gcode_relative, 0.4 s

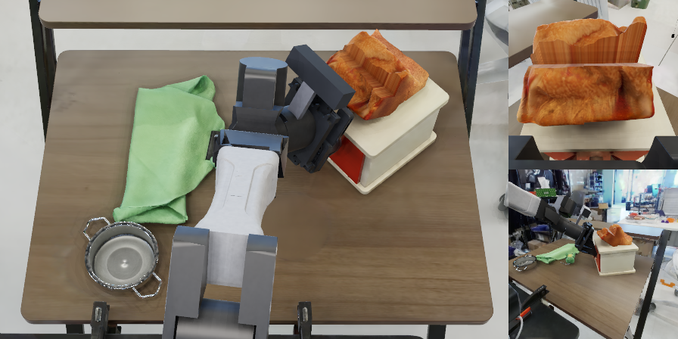R 604 -138 74, 57 -64 -52, -75 -66 -1, 39. Camera -16 -63 1056, 50 2 -87, 4 -100 0

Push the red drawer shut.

G91 G1 X5.6 Y-6.5 Z0.2 A0.2 B0.0 C0.1 S38.5
